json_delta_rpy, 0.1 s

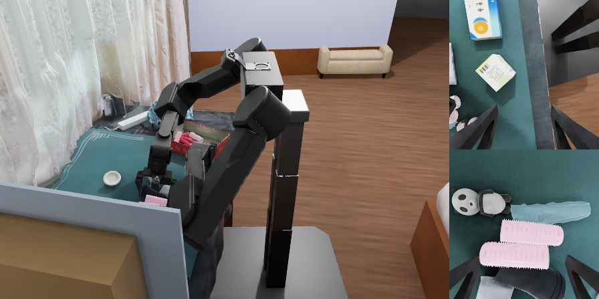R 476 71 50, 19 26 -94, 98 -1 20, 98. L 283 90 117, -8 -25 -96, -95 31 -1, 61. Base. Camera 239 1222 1035, -1 -83 -56, -100 2 0

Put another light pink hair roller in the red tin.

{"right": {"position": {"x": -1.6, "y": 0.4, "z": -4.0}, "rotation": {"roll": -0.1, "pitch": 0.3, "yaw": 0.1}, "grip": 0.99}, "left": {"grip": 0.62}}
